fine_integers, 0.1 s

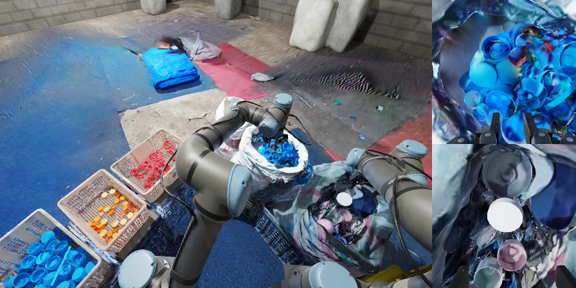R 378 -615 801, 0 0 -100, -43 -90 0, 87. L 610 -217 846, 11 -10 -99, -19 -98 8, 28. Camera -91 61 1606, 67 3 -74, 5 -100 1
37783,-61550,80051,-30634,6908,67,8738,61017,-21750,84626,30284,-2889,1827,2773

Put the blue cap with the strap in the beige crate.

37783,-61548,80044,-30633,6907,70,8760,63140,-27966,84504,30155,-3815,1902,2825
